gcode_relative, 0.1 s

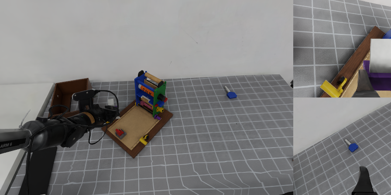R 274 -325 315, 81 -18 -56, -39 -87 -29, 40. L 371 186 118, 72 -30 -62, -12 -94 31, 31. Camera 11 38 597, 66 2 -75, 0 -100 -3

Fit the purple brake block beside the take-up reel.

T1 G91 G1 X0.0 Y0.0 Z0.0 A0.0 B0.0 C0.0 S40.5
T2 G91 G1 X2.7 Y-8.0 Z1.9 A0.7 B-2.2 C-2.9 S0.0
